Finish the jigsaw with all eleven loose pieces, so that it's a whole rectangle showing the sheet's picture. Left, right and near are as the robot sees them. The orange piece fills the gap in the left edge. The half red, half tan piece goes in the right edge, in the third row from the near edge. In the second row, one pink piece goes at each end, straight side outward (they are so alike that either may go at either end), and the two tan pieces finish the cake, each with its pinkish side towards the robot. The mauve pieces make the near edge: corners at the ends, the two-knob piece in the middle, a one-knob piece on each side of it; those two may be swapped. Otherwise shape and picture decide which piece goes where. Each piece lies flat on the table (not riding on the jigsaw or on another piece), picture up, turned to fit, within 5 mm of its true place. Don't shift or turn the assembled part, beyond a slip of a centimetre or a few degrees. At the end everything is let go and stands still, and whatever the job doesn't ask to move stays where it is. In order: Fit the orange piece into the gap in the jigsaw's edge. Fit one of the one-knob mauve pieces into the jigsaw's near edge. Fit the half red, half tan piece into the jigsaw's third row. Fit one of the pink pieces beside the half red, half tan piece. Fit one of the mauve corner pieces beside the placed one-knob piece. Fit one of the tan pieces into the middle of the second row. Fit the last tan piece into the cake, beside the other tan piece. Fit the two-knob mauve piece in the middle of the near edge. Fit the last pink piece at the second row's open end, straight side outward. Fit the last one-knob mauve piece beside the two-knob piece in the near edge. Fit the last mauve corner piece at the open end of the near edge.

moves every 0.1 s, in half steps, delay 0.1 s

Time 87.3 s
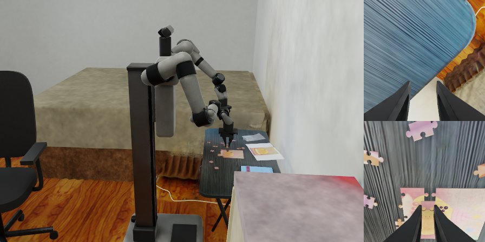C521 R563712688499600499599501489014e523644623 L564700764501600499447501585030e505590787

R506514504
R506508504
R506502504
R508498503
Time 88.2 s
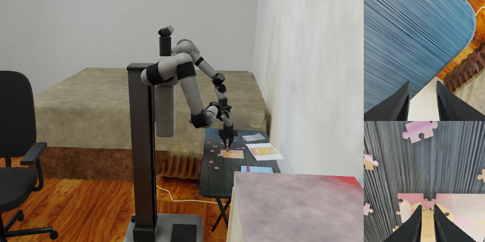C521 R563715688500600500599500489014e521646624 L564700764501600499447501585030e505590787

hold
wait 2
R502502500500502500508
R504504502
R502506502
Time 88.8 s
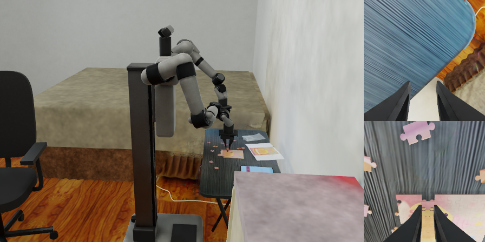C521 R564715688500600500599500488014e521646624 L564700764501600499447501585030e505590787

R500506502
R498506502
R498504502
hold
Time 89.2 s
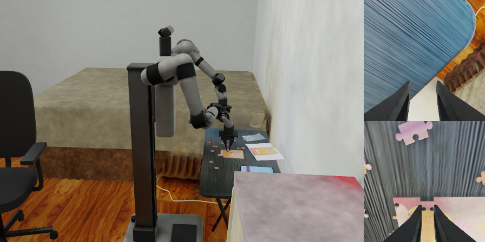C521 R564716688500600500599500487014e521647625 L564700764501600499447501585030e505590787

hold
hold
hold
hold
hold
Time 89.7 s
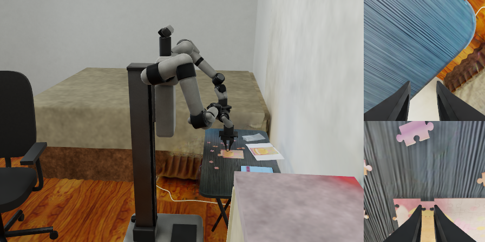C521 R564717689500600500599500487014e521647625 L564700764501600499447501585030e505590787

R500498502500500500514
R500498500500500500509
hold
hold
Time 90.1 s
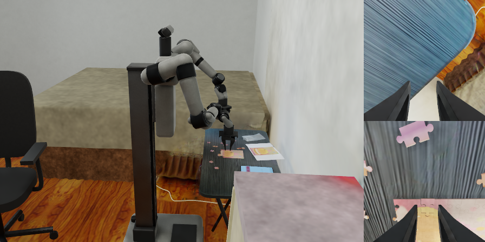C521 R564717689500600500599500488023e521647625 L564700764501600499447501585030e505590787

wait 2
R500486500
R500476500
R500478500
R496490500
